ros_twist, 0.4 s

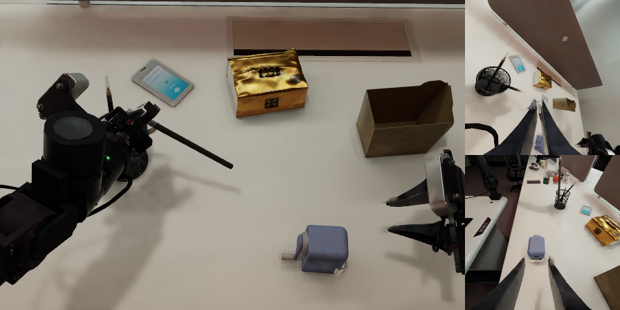R 348 -234 167, 2 88 -47, 100 -1 1, 34. L 426 131 255, 88 -22 -43, 18 -66 73, 9. Camera 27 4 866, 50 0 -87, 5 -100 3

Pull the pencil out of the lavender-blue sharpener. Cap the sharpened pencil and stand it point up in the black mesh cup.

right_twist: {linear: {x: 0.000, y: 0.001, z: 0.000}, angular: {x: 0.00, y: 0.01, z: 0.00}}
right_gripper: {position: 0.034}
left_twist: {linear: {x: 0.090, y: 0.249, z: 0.047}, angular: {x: 0.66, y: -0.23, z: -0.13}}
left_gripper: {position: 0.000}
